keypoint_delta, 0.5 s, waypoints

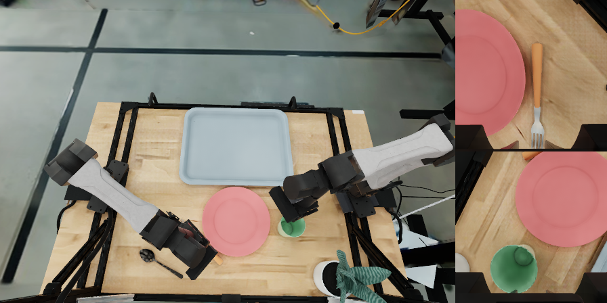R 236 766 165, -29 92 -25, -44 11 89, 36. L -104 838 95, 32 95 -2, -66 21 -73, 32. Camera 927, 2 90 43, 100 -2 0

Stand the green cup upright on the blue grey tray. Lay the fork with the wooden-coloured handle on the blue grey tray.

R483542495498501504502500495 L513548493502499506497501499
